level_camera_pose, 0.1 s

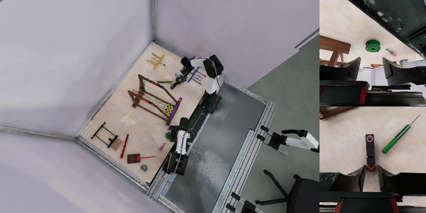R 178 1279 610, -60 62 -51, -65 0 76, 39. L 87 1236 128, -22 98 0, 1 0 -100, 72. Camera 1298, 1 96 28, 100 -1 0
R544820402440562449435500576039 L522809282478598500501500400072

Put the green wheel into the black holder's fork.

R543821399441558443431501572040
